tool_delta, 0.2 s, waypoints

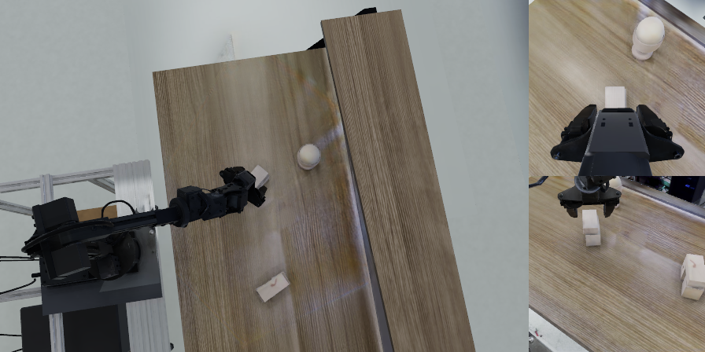R -26 967 164, 34 86 38, 75 -1 -66, 50. Camera 1045, 0 98 18, 100 0 0

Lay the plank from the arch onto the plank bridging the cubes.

R497499517500501499501
